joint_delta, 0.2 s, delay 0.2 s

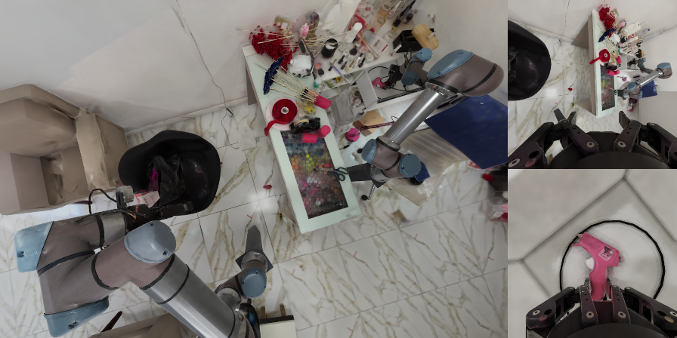R joints 26 -39 94 -144 -90 84, 408 -1003 -141, -1 0 -100, 54 -84 0, 37. L joints 87 -85 59 -52 -123 203, 439 437 534, -21 -53 -82, -31 -76 58, 88. Camera 361 221 1114, 8 -6 -99, -58 -81 0

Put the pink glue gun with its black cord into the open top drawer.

R500507499495500500463 L500500500500500500499
